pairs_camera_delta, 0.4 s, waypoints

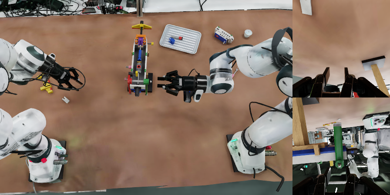R 66 -76 1108, -100 -5 1, -5 86 -51, 39. L -372 -61 1227, 64 52 57, 40 -86 32, 38. Camera 1221, 0 -43 -90

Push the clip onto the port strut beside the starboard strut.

R: position x=+3 y=+0 z=-4 rotation rx=-0.5 ry=-0.2 rz=+0.0 grip=+1 | L: position x=-75 y=+6 z=+15 rotation rx=+5.9 ry=-9.3 rz=+13.2 grip=+1
